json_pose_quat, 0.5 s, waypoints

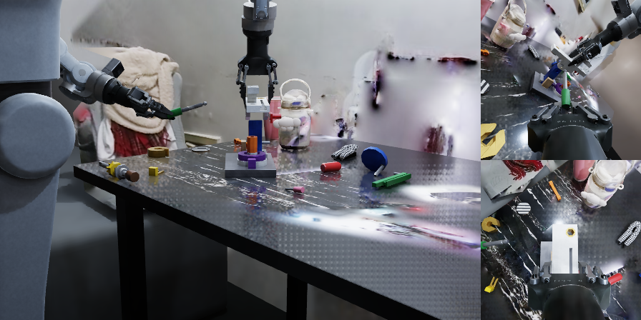R 568 -24 156, 17 21 -96, 79 -62 0, 54. L 419 137 126, 45 -85 -28, -55 -51 66, 19. Camera -278 -1018 304, 61 76 -22, 78 -62 0
{"right": {"position": [0.568, -0.024, 0.156], "rotation": [0.057, -0.891, -0.434, -0.122], "gripper": 0.054}, "left": {"position": [0.419, 0.137, 0.126], "rotation": [0.478, 0.791, -0.129, 0.360], "gripper": 0.019}}

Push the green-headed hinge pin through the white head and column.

{"right": {"position": [0.562, -0.026, 0.156], "rotation": [0.057, -0.891, -0.434, -0.120], "gripper": 0.013}, "left": {"position": [0.419, 0.137, 0.125], "gripper": 0.000}}
